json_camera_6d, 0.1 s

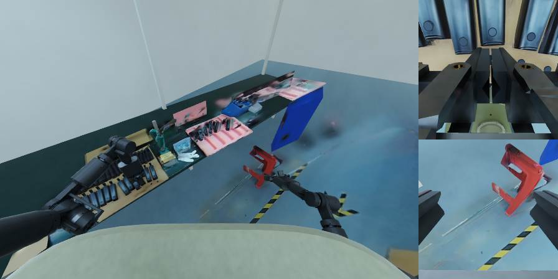R 408 228 885, -1 -4 100, 100 -3 1, 78. L -422 261 839, 0 73 68, 78 -43 47, 2. Base. Camera 820, 0 -73 -68
{"right": {"position": [0.408, 0.228, 0.885], "rotation": [-0.028, -0.999, -0.037, 1.000, -0.028, 0.011], "gripper": 0.078}, "left": {"position": [-0.422, 0.261, 0.839], "rotation": [-0.632, -0.528, 0.568, 0.775, -0.426, 0.467], "gripper": 0.002}, "base": [0.000, 0.000, 0.000]}

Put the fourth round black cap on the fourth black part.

{"right": {"position": [0.408, 0.227, 0.885], "rotation": [-0.027, -0.999, -0.038, 1.000, -0.028, 0.012], "gripper": 0.078}, "left": {"position": [-0.423, 0.257, 0.839], "rotation": [-0.631, -0.528, 0.569, 0.776, -0.426, 0.466], "gripper": 0.000}, "base": [0.000, 0.000, 0.000]}
